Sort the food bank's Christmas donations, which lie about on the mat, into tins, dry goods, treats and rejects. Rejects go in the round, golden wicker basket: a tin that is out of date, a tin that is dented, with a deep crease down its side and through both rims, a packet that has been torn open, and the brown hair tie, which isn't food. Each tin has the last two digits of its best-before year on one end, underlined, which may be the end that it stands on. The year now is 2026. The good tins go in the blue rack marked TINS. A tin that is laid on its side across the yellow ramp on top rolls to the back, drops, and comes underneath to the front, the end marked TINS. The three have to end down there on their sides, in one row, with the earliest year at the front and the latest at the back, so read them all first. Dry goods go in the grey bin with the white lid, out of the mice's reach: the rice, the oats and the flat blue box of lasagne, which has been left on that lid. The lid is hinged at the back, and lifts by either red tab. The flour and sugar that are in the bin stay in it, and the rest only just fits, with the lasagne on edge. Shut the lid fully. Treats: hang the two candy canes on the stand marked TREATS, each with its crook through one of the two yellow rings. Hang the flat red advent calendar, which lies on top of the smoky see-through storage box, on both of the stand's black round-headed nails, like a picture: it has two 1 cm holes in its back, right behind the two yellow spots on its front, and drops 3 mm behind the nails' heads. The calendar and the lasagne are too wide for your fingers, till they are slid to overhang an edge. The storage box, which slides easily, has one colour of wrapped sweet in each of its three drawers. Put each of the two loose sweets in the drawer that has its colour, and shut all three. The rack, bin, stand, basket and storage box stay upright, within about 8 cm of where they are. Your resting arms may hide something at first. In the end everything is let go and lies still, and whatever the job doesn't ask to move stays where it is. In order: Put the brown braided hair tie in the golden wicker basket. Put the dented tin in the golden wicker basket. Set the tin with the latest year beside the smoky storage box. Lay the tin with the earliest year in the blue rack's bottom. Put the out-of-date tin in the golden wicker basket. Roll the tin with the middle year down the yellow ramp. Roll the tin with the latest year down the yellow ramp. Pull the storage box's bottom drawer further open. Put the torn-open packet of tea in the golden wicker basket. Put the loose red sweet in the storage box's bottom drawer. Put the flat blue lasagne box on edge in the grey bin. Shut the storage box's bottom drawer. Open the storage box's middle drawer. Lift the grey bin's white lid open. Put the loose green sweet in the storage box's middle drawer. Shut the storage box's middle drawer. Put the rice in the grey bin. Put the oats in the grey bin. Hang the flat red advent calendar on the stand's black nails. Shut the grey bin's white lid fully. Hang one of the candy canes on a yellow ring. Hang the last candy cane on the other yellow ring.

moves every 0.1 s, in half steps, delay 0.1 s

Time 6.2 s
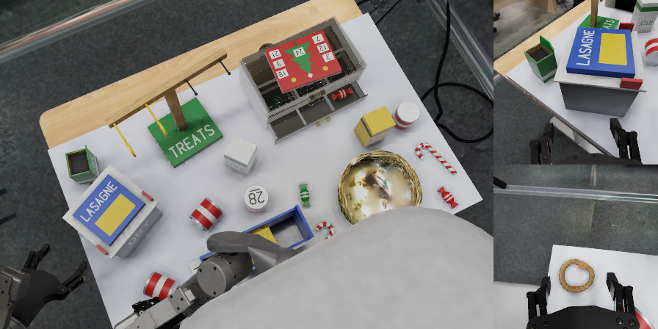C575 R453741232440568459443500582072e569666257 L416732268535550579591500460073e438653167

R490530493
R492528493
R493522496e481496513
R494514498e487496517
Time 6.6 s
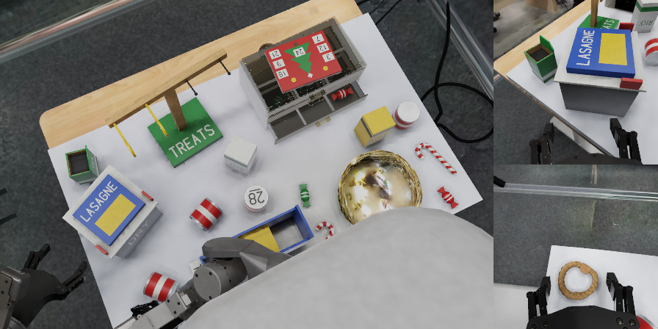C575 R451746230440568458444500583072e564666256 L416732268535550579591500460073e438653167

R496512501
R494512498
R495514496
R495514496
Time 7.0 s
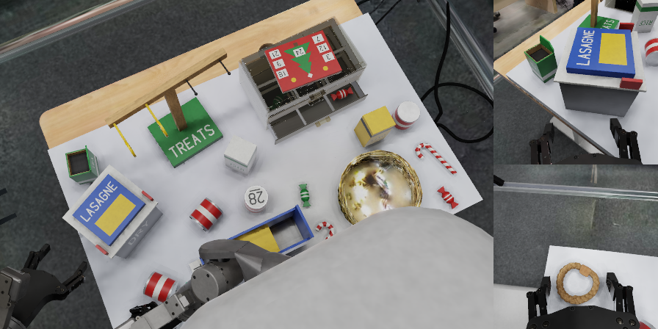C575 R451749230440568459443500582072e562666258 L416732268535550579591500460073e438653167

R495514496
R496506499e492498512
R499504502e498498512
R503504505
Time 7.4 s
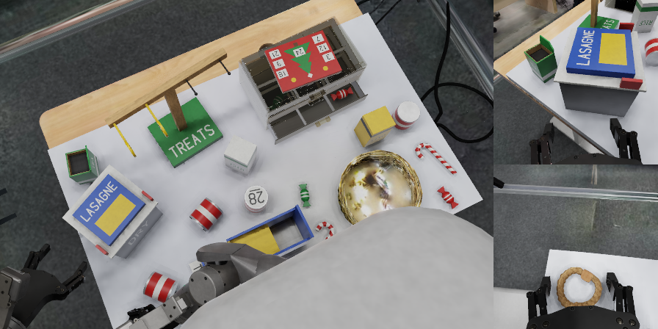C575 R449750229439568458443500582072e559665258 L416732268535550579591500460073e438653167

R503504503
R503504503
R503504503
R503504503
R503504503
R503504503
R503502503
R503502503
R502502501
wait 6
R501502502500502500460
R501502502500502500460
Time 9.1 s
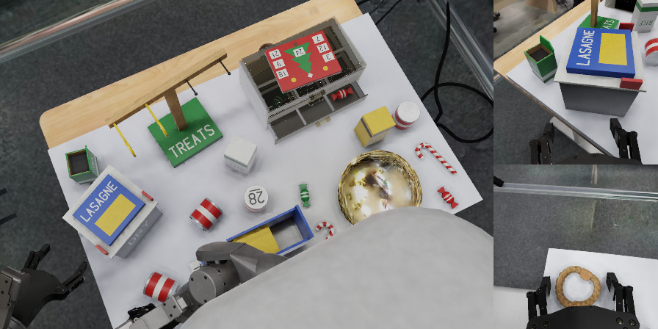C575 R449750229439568458443500582067e559665258 L416732268535550579591500460073e438653167

R504504501501500498460
R503504503501500498460
R503504503501500498460
R503504503501500498460
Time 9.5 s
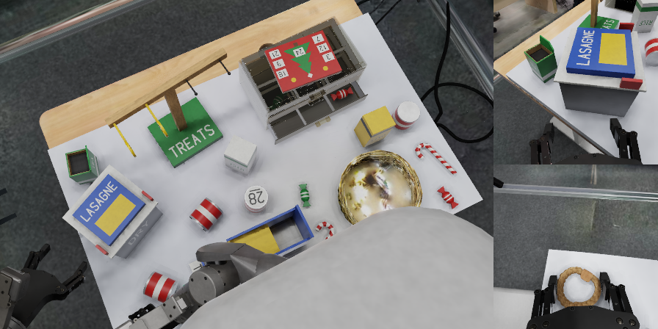C575 R449750229439568459444500583055e560665258 L416732268535550579591500460073e438653167

R503504503
R503504503
R503504503
R503504503
R503504503
R503504503
R503504503
R503504503
R507458504
R508410507501502498490
R512378508499508504490
R521376515498514506490
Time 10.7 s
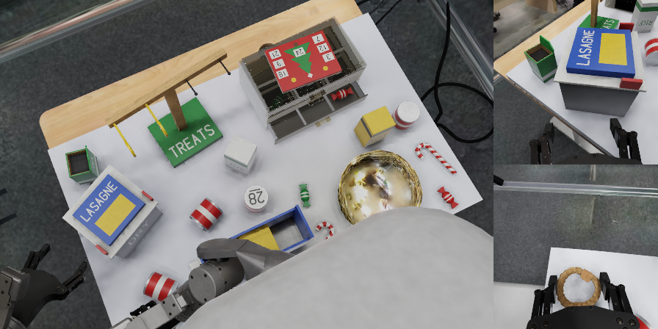C575 R451741231440570461445501584055e567666260 L416732268535550579591500460073e438653167

R541390523499518504490
R546392527498520506490
R551420530497518503490
R553446531497516503490
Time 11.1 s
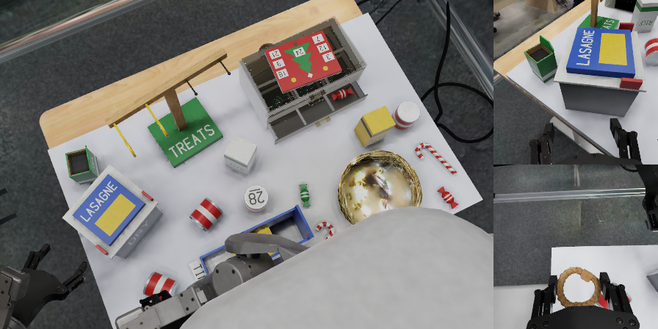C575 R460720236435569469457500590055e583665260 L416732268535550579591500460073e438653167

R554460535499514502490
R534474519499508502490
R535482521499508502490
R548486529498510501490
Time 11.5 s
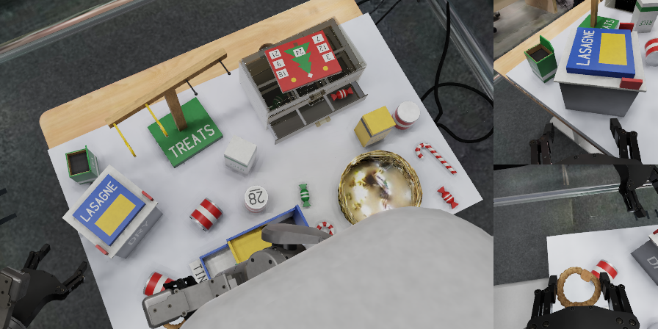C575 R469714243432569475465499594055e595663259 L416732268535550579591500460073e438653167

R559490539498512501490
R539490524499508502490
R539494524499508502490
R547492531499508504490
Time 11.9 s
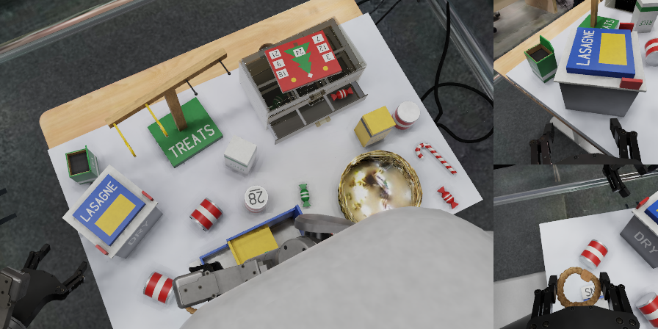C575 R479713249431569479471500596055e605658258 L416732268535550579591500460073e438653167

R561496540499510502490
R540494525498508499490
R541494523498508499490
R549492532499508502490
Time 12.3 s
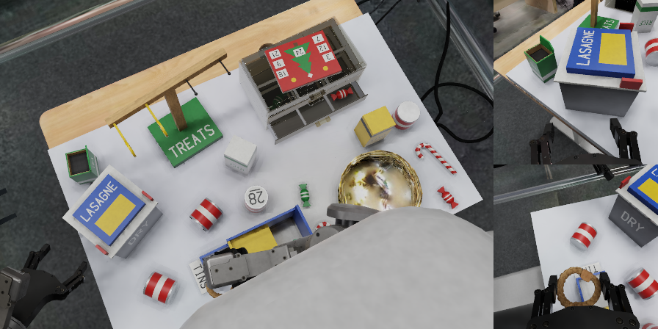C575 R489713256429569484477500597055e614653257 L416732268535550579591500460073e438653167

R561498540499510502490
R539496524499508502490
R539496524500508500490
R547492531499508502490
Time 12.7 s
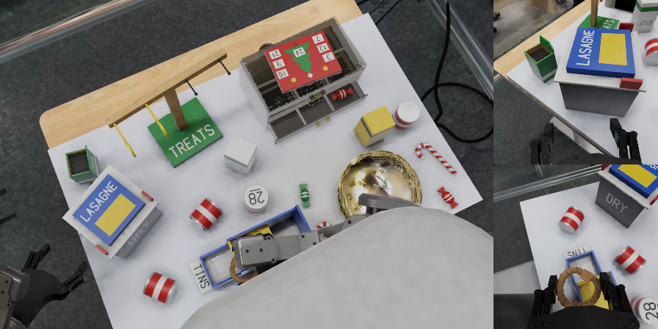C575 R499714263429569488484500599055e623646257 L416732268535550579591500460073e438653167

R561496540499510502490
R540496525499508502490
R541496523500508500490
R547492531499508502490
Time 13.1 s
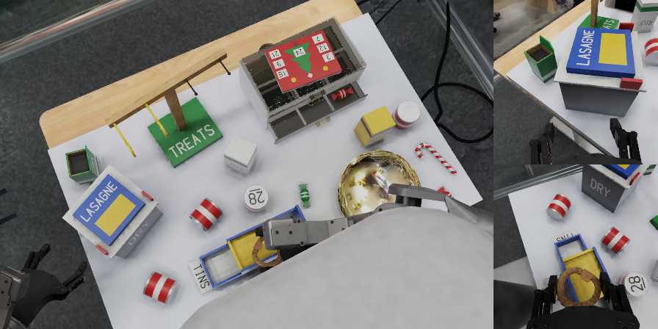C575 R508713269428569493490500599055e630638257 L416732268535550579591500460073e438653167

R559496539500510500490
R540498525500506500490
R541498523500506500490
R549496532499510502490
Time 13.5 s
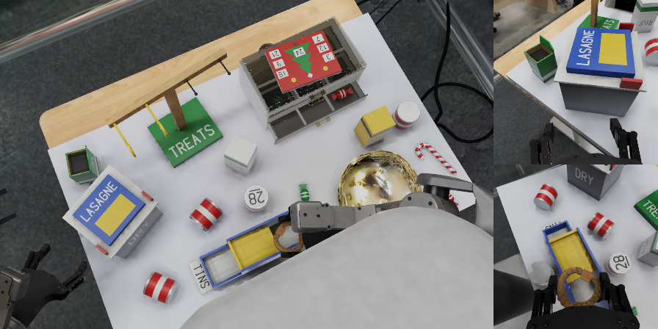C575 R518713276427569497496500600055e635630258 L416732268535550579591500460073e438653167

R563500540500512500490
R543502524498506499490
R543502524498506499490
R549498532499510502490
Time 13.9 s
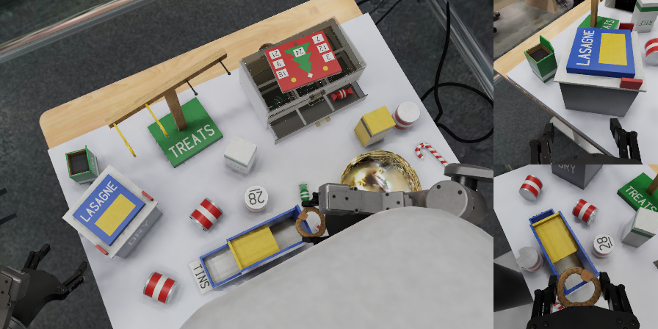C575 R528713282427569502502500600055e639621260 L416732268535550579591500460073e438653167

R563502540500512500490
R541502523498506499490
R541510523500508500490
R547512531499512502490
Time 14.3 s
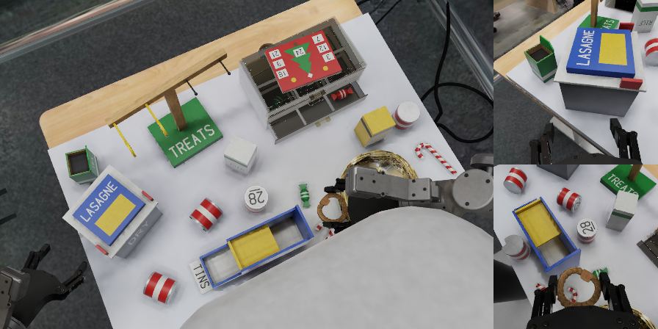C575 R537713289427568506509500600055e641613263 L416732268535550579591500460073e438653167

R562520538498514499490
R540512525500508500490
R533526521500510500490
R534538525499516502490
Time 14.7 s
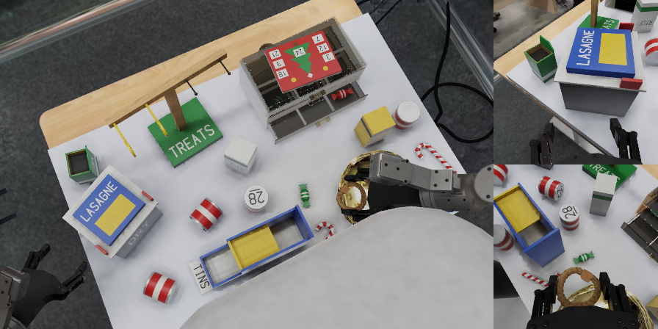C575 R547717295428569512516500599055e642611263 L416732268535550579591500460073e438653167

R543550530499518502490
R526530518499510502490
R518536516500510500490
R516550517499512502490
